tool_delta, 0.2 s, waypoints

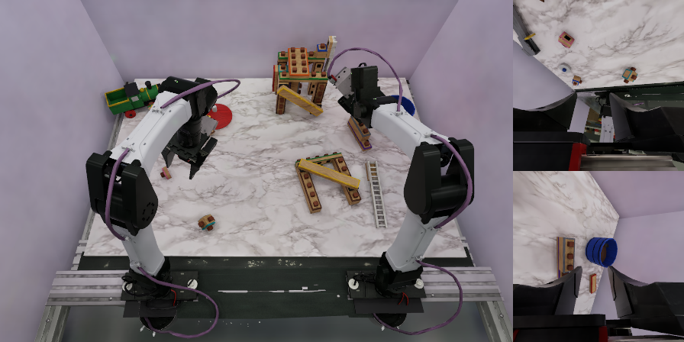R 363 697 617, 33 60 73, 63 -72 30, 54. L -202 687 388, -21 98 -3, 89 18 -41, 65. Camera 848, 0 88 48, 100 0 0

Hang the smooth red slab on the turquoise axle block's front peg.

R458516493517494498499 L498529513496492512499
